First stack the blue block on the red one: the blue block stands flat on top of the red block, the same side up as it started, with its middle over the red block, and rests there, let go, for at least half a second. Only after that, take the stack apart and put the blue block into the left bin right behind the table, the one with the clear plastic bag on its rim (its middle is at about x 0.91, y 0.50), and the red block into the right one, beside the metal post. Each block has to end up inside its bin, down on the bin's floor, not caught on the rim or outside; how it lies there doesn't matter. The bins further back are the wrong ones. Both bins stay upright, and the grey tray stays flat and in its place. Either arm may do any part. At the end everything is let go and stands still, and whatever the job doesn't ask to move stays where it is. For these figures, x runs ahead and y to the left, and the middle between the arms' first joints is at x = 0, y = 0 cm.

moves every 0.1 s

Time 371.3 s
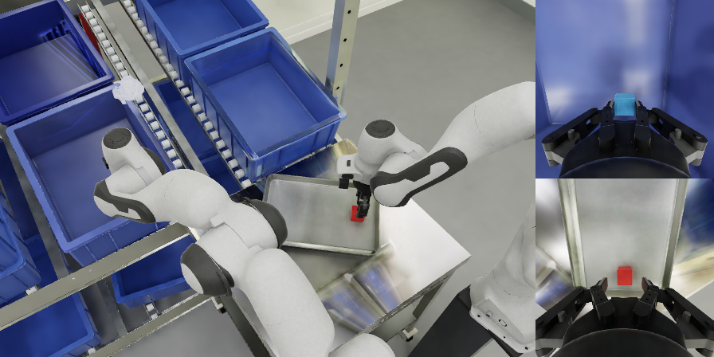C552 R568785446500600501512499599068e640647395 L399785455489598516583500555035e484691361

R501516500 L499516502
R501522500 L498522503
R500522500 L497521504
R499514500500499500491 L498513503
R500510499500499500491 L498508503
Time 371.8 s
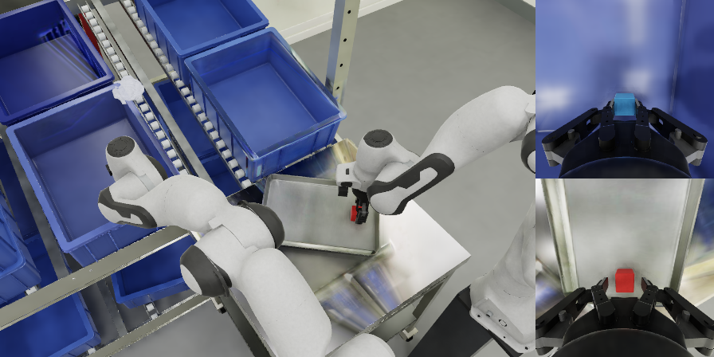C552 R568794446501600501511499599062e633649398 L399794456489598516583500555035e482696363

R500506500500500500492 L498506502
R500505500 L499505502
R499503500500500500460 L499503501500500500526
R499502500500500501460 L499501501500500500526
R499501500500500501460 L499501501500500500526
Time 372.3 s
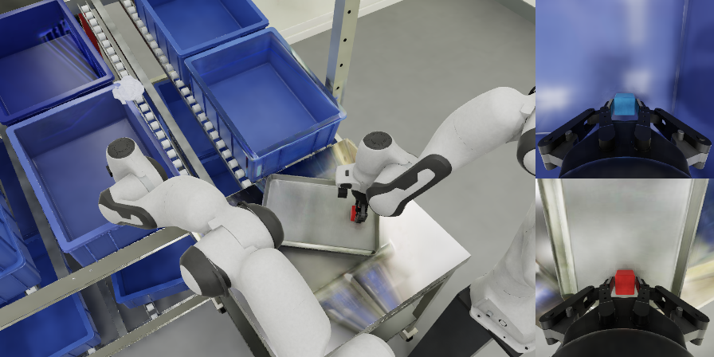C552 R568795446500600501511499599039e632650399 L399796456489598516583500555046e482696363

R500501500500500500460 L499501501500500500518
R500501500500500500466 L500492500501500500510
R500501500500500500468 L501484499
R500492500500500500468 L502469495
R500484501500500500468 L504462493
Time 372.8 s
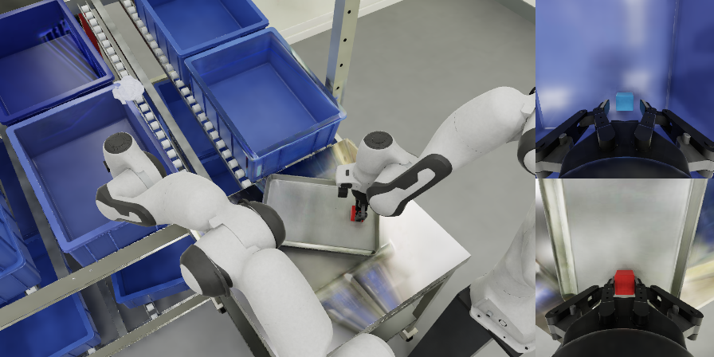C552 R568794446500600501511499599032e634649398 L399787456490598517583499555060e483692361

R500467502500503500490 L505453491
R500456503500506500490 L506449489
R495447511501510501490 L507448487
R491444518502513502490 L508449486
R485450531502514502490 L508457487
